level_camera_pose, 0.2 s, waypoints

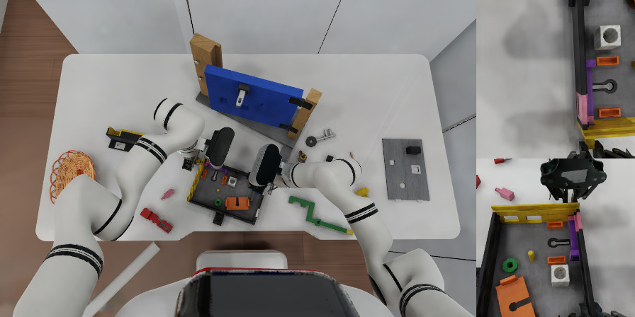R 48 847 169, -47 87 16, 33 1 95, 8. L -122 851 220, -4 100 1, -32 0 -95, 9. Camera 872, 1 97 25, 100 -1 0
R512712292453587516533501595008 L470713305496600501468500405009

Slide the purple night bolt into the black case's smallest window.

R512712292453587516533501595000 L472713304498600501467500406000
